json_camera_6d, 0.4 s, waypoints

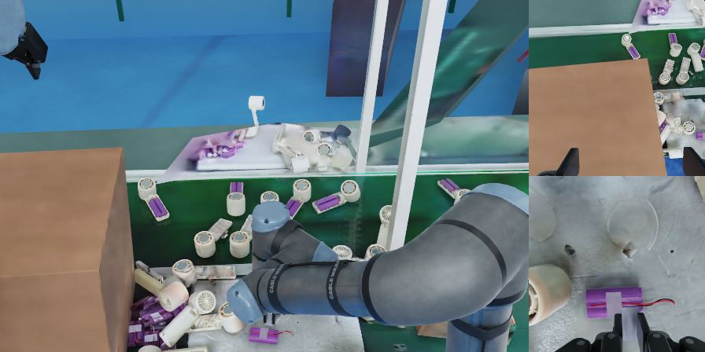R 13 325 1288, 0 80 60, 98 12 -16, 17. L -390 -154 851, 0 43 90, 100 0 0, 88. Camera 1120, 0 -80 -60
{"right": {"position": [0.013, 0.325, 1.288], "rotation": [0.200, -0.586, 0.785, 0.980, 0.117, -0.162], "gripper": 0.017}, "left": {"position": [-0.390, -0.154, 0.851], "rotation": [-0.004, -0.901, 0.434, 1.000, -0.003, 0.003], "gripper": 0.088}}

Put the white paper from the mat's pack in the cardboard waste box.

{"right": {"position": [0.152, 0.274, 1.281], "rotation": [0.405, -0.547, 0.733, 0.915, 0.240, -0.326], "gripper": 0.000}, "left": {"position": [-0.390, -0.154, 0.851], "rotation": [-0.004, -0.901, 0.434, 1.000, -0.003, 0.003], "gripper": 0.088}}
